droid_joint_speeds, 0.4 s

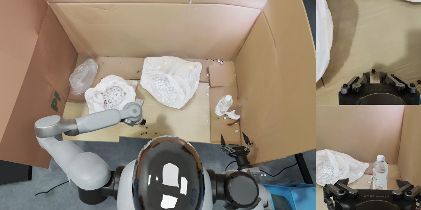R joints -149 68 60 135 33 15 -12, 256 -322 244, 95 15 -28, 15 -99 0, 102. L joints 20 -40 54 -110 -124 38 -64, 356 143 20, 13 -5 -99, -31 -95 1, 21. Camera -22 17 1274, 37 2 -93, 4 -100 0

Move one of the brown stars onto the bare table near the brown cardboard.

[0.00, 0.00, 0.00, 0.00, 0.00, 0.00, 0.00, 0.00, -0.10, -0.01, 0.16, 0.03, 0.03, -0.07, 0.08, 0.80]
